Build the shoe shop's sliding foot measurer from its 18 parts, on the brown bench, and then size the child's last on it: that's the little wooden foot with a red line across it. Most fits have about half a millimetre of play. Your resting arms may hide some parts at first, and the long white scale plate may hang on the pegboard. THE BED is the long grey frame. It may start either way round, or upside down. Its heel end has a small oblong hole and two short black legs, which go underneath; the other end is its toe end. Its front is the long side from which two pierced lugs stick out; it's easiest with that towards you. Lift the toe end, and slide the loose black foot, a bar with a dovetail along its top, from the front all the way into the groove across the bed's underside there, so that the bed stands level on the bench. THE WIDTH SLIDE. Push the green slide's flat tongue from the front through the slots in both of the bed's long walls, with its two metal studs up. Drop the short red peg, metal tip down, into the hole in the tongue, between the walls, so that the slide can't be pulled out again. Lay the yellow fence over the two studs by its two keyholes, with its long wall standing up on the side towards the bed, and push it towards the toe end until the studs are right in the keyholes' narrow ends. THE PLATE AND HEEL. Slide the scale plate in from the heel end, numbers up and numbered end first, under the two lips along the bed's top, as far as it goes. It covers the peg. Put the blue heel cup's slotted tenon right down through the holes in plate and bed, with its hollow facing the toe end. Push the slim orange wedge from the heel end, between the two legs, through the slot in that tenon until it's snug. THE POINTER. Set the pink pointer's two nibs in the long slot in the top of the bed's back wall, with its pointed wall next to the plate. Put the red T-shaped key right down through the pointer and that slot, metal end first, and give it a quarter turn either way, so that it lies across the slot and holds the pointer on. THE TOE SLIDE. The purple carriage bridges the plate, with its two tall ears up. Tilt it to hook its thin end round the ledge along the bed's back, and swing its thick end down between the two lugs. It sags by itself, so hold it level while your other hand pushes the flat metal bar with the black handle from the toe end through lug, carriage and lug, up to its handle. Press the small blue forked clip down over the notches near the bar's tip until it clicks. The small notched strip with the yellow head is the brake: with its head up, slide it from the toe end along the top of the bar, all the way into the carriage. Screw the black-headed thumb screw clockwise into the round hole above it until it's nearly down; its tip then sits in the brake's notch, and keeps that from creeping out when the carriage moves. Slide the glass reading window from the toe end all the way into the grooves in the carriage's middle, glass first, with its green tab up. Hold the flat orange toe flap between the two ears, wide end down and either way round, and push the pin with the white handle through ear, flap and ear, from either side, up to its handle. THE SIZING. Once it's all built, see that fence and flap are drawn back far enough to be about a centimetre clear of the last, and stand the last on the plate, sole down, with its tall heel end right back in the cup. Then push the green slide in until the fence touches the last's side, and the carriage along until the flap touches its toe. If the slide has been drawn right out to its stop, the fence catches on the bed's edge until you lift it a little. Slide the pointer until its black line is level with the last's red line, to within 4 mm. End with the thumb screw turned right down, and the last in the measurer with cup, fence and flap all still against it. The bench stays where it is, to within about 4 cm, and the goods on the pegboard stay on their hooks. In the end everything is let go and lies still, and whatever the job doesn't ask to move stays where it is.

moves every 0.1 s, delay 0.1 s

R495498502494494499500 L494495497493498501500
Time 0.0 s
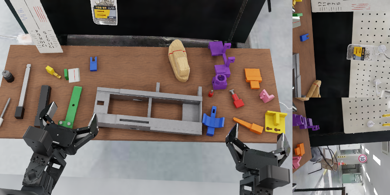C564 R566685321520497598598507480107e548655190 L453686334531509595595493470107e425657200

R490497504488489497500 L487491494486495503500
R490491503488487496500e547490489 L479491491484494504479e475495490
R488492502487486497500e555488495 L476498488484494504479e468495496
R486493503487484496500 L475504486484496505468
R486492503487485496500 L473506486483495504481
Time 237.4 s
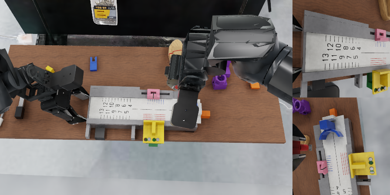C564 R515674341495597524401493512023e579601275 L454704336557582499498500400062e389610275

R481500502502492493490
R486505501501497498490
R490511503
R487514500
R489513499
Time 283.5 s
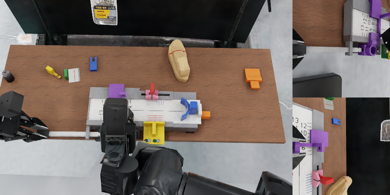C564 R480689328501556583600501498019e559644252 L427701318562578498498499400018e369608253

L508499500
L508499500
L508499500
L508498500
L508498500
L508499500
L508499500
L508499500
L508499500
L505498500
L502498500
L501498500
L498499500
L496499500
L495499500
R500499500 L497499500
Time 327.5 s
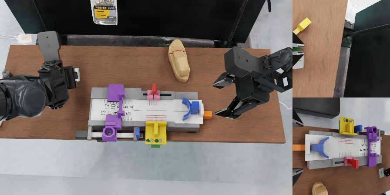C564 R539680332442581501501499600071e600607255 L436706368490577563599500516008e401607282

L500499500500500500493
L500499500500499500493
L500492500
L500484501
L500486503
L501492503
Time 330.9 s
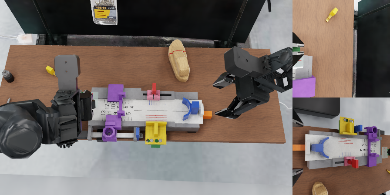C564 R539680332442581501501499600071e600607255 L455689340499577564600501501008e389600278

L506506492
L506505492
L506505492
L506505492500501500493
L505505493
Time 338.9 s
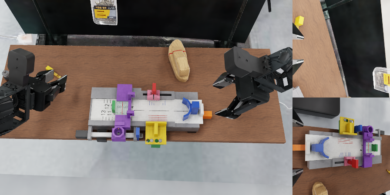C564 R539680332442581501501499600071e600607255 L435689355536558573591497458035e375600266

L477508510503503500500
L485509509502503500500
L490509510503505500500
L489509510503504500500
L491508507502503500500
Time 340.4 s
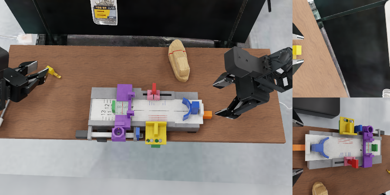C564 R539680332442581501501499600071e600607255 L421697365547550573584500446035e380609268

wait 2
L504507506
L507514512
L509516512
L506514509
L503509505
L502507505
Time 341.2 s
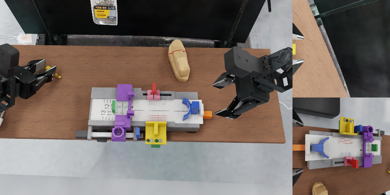C564 R539680332442581501501499600071e600607255 L425702370547550573584500446035e387615271

L502507506
L503505504
L500503501500500500465
L499501500500500500465
L499500500500500500478
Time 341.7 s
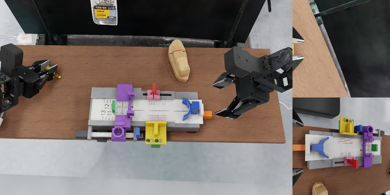C564 R539680332442581501501499600071e600607255 L426704372547550573584500446021e390617272

L500500500500500500482
L500500500500500500482
L500500500500500500482
L500493500
L500485500
L499487501
L499494501
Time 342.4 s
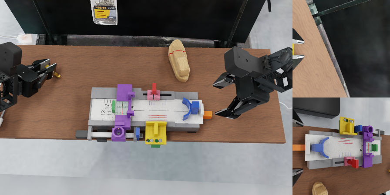C564 R539680332442581501501499600071e600607255 L426701371547550573584500445019e388615271

hold
hold
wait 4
L499485487500497500490
L499469473500494500490
L508470470500493499490
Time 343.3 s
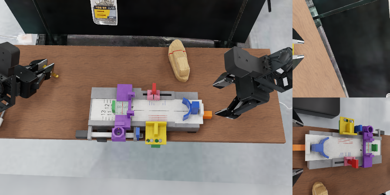C564 R539680332442581501501499600071e600607255 L425698368544551574586501449019e384611270

L520480472500492499490
L523488473500494499490
L523491473500494499490
L523493474500493499490
L526495474500494499490
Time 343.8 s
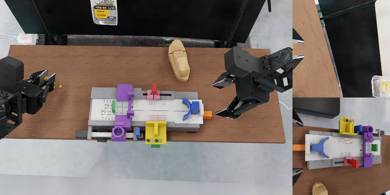C564 R539680332442581501501499600071e600607255 L432689354532550580592501462019e374603263

L525497474500494499490e498508494
L527499472499494499490e500511495
L526500474499494499490
L527499475500494499490
L528500474500494499490
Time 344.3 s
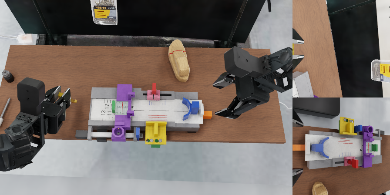C564 R539680332442581501501499600071e600607255 L443687341521550584597502474019e374606262

L528501474499495498490
L528502474499494498490
L527503475500493499490
L526504477499494499490
L517503484499497499490
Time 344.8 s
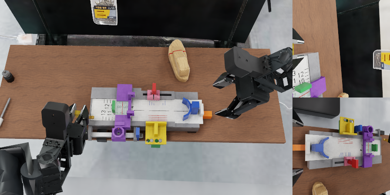C564 R539680332442581501501499600071e600607255 L454687328510549586599502487019e380613265

L513505489500497499490
L510508490500496499490
L511510490499497499490e510517498
L508508493499497500490e507515496
L506507494
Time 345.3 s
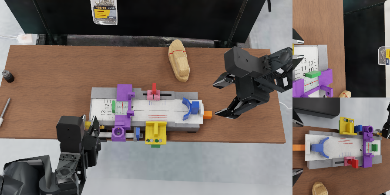C564 R539680332442581501501499600071e600607255 L460690323505550587600501493019e385619266

L506506495500498499490
L504506495
L505505495500498500490
L505505495500497500490
L505503497
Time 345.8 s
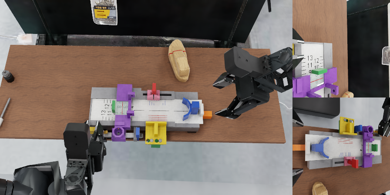C564 R539680332442581501501499600071e600607255 L462693320502550587600502497019e388623266

L502502499
hold
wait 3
L501503500
L502505500499499499490
L501505500
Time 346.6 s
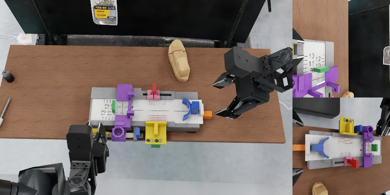C564 R539680332442581501501499600071e600607255 L463694320501550587600501498019e390625266

L501504500
L500503500
hold
hold
hold
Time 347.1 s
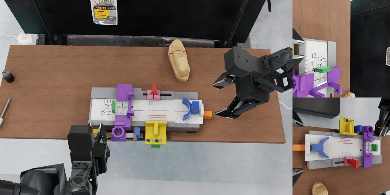C564 R539680332442581501501499600071e600607255 L463695320501550586600500499019e390626266

L502500500
L503500500
L503500500
L502500500
L504500500
L505500500
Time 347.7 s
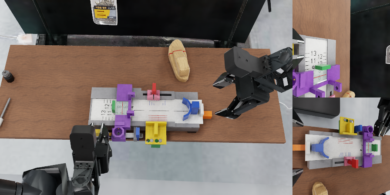C564 R539680332442581501501499600071e600607255 L465695320501550586600500498019e391626266

L505500500
L505500500e502506496
L503500500e500506495
hold
hold
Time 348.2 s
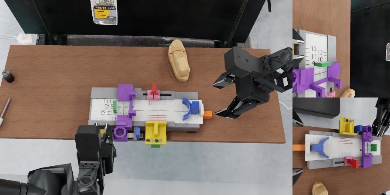C564 R539680332442581501501499600071e600607255 L467695320501550586600500499020e392628265

hold
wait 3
L500500500500500500514
L500500500500500500508
L500500500500500500506
hold
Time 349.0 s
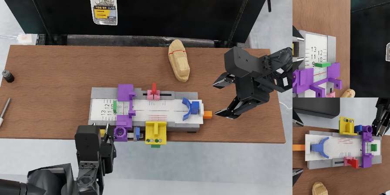C564 R539680332442581501501499600071e600607255 L467695320501550586600500499027e392628265

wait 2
L500494492
L499489485
L496491487499508500493
L493495494499514500493
L487496500500515501488e471481486
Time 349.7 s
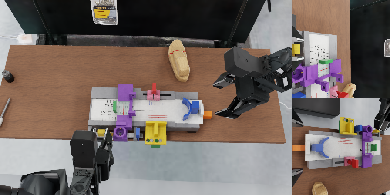C564 R539680332442581501501499600071e600607255 L466692315508551586600500491024e387625263

L488497500500517500491e472481484
L487497501500516500490
L487498501500516500494
L491499504500513500495
L492502507501508501500
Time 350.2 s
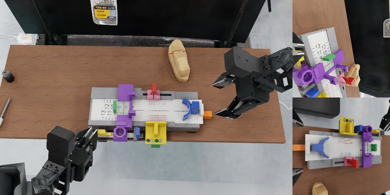C564 R539680332442581501501499600071e600607255 L462692315534551579592499461007e375615258

L498503508501504501500
L499504507
L503504506
L503504507
L503503506
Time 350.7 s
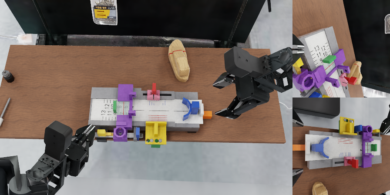C564 R539680332442581501501499600071e600607255 L461694318538551577590500456003e374614258

L501501503
hold
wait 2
L504500501
L508500501
L510500500
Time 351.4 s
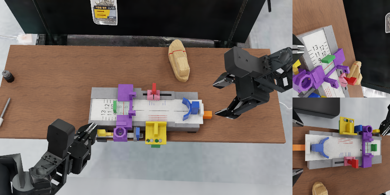C564 R539680332442581501501499600071e600607255 L462694319538551577590500456003e376615259

L509500500
L506501500
L505500500
L506501500
L505501500
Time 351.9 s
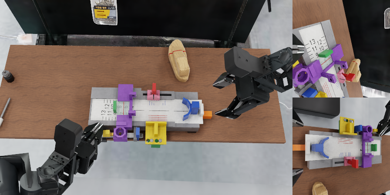C564 R539680332442581501501499600071e600607255 L466694319538551577590500456003e378616261

L504501500
L504501500
L503500500
hold
hold
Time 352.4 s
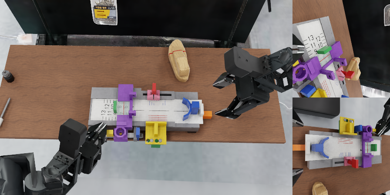C564 R539680332442581501501499600071e600607255 L468694319538551577590500456003e378616261

hold
L490493498500499500500
L479485496501498500500
L470488504502496500507
L467495510502495499506
L465498513503494499505
L478500508502496500500
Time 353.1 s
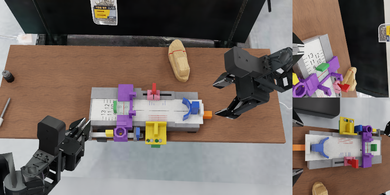C564 R539680332442581501501499600071e600607255 L456690321534549580592500461007e373612256

L479502508502497500509
L472502512502496499508
L464503515502495500506
L479501509501497500500
L478501509502497500508e496501490
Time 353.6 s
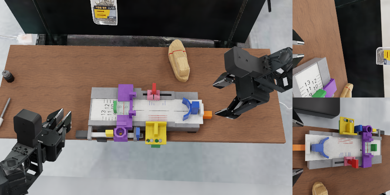C564 R539680332442581501501499600071e600607255 L443691327529546584595500467016e369611252

L472502512502497500507e495501489
L463504514502495500505
L479501509501497500500
L479502509501497500508
L473502513502496500508
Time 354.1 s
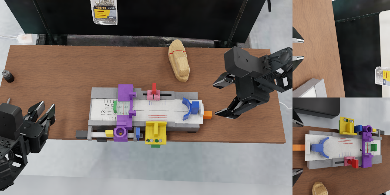C564 R539680332442581501501499600071e600607255 L431691333525543587596500472025e367611249

L464503516503495500505
L479502509
L478503509501497501508
L473503513501497500508
L466503516502496500505
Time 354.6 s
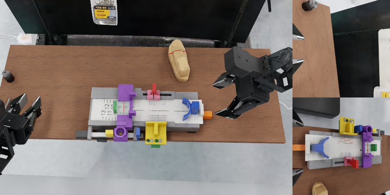C564 R539680332442581501501499600071e600607255 L418693340520541589598500478035e367611248

L478502509502497500500
L479503510502497500505
L475504514502496499500
L470504515502495500500
L481503509e502507497
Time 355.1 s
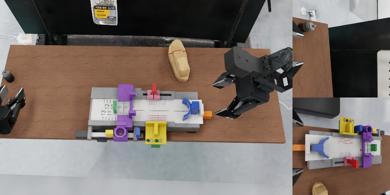C564 R539680332442581501501499600071e600607255 L405694347514538592599500485042e368612249

L486504509502498500500e503508498
L486505510502497500500
L488506509
L490504508501498500500
L492503507
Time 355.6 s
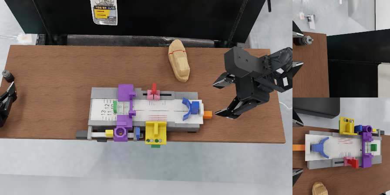C564 R539680332442581501501499600071e600607255 L397696352510535593599500489042e370616249

L495502505
L495502505501499500500
L494502505
L495502504501499499500
L495502504
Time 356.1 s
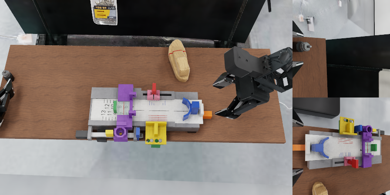C564 R539680332442581501501499600071e600607255 L394697355508534594600500491042e372618251

L498502502
hold
hold
hold
L501507509500499500500
L501514517
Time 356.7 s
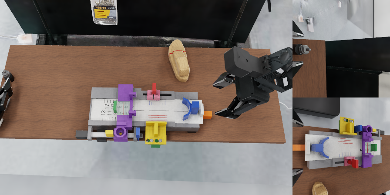C564 R539680332442581501501499600071e600607255 L393699357507534594600500492042e373619251

L503514516
L500512512
L499510511500499500500
L500508509
L500505504500499501460
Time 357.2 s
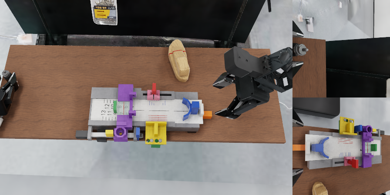C564 R539680332442581501501499600071e600607255 L394704364507534594600499493042e380625256

L500502501500500501460
L500501500499500500471
L500501499499500500477
L500501499500500500477
L500501500500500500477
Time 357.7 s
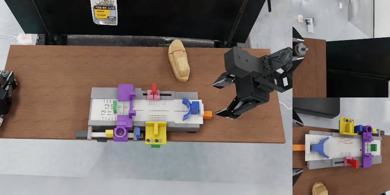C564 R539680332442581501501499600071e600607255 L394705364506534594600500494024e381626256

L500492500
L501483500
L500485501
L501493501
hold
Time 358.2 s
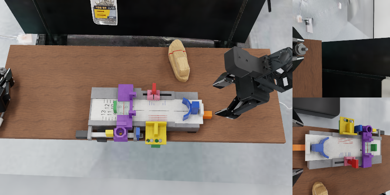C564 R539680332442581501501499600071e600607255 L394701364506534594600499494024e378622256

hold
hold
L503495499494503504490
L506491496488506507490
L508485497487507507490
L511489496487508507490
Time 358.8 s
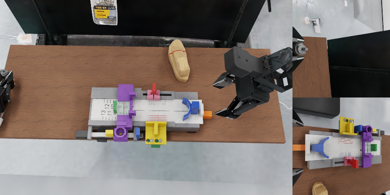C564 R539680332442581501501499600071e600607255 L395700362508546589599506488024e374616256

L513493494486508507490
L514494493486508507490
L516493493487508508490
L516494493486508508490
L517495492486508507490
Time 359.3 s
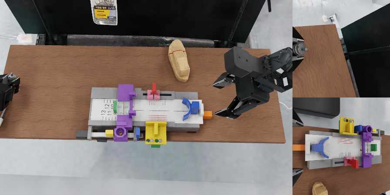C564 R539680332442581501501499600071e600607255 L402699356510569571595515471024e370605258

L519496492486508507490
L519498490486508507490
L519497491486508507490
L519498490486508508490
L519498491486508508490e517497521
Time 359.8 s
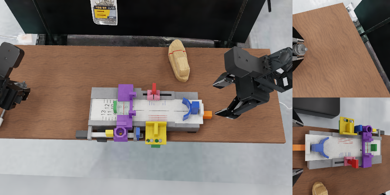C564 R539680332442581501501499600071e600607255 L410699349507587548587519454024e375599266

L518499490486508508490e520499522
L519499491486507507490
L519500490486507507490
L517500491486508508490
L516501490485508508490
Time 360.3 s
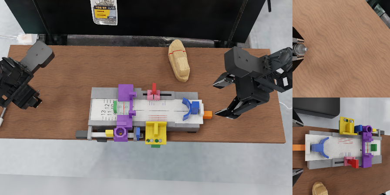C564 R539680332442581501501499600071e600607255 L418700342498597523576516437024e388598277

L516501491486508508490
L514502491486508509490
L513503491486507509490
L512504492486507509490
L510504492486507508490
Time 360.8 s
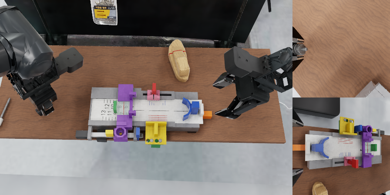C564 R539680332442581501501499600071e600607255 L426702336484599497564508424024e408597288

L505502496492505505490
L501504499495503505490
L501506498494503504490
L504508496494504504490
L501507496495503504490
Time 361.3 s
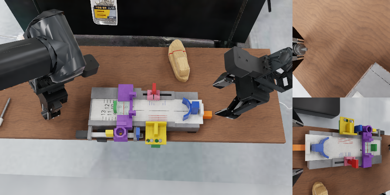C564 R539680332442581501501499600071e600607255 L429704333475595484557502418024e424599291

L501508498497501502490
L500509499
L499509499
L500506499
L501503499
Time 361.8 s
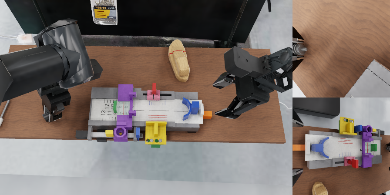C564 R539680332442581501501499600071e600607255 L429707333472594481556500417024e430603290

hold
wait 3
L500501499500500500517
L500500499500500500517
L500500499500500500515
hold
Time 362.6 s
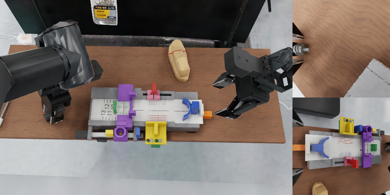C564 R539680332442581501501499600071e600607255 L429707333472594482556500417038e429603290

hold
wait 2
L500490500501500498500
L500481500503500496500
L499481502507500491500
L500488501510500486500
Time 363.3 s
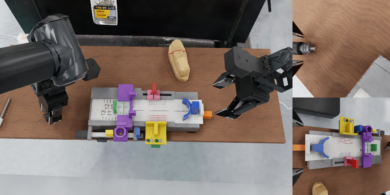C564 R539680332442581501501499600071e600607255 L429704332476596485556501417040e422599290

L498492499511500484500
L499493498511500484500
L498494497511500484500
L497495497511500484500
L496495497510500485500
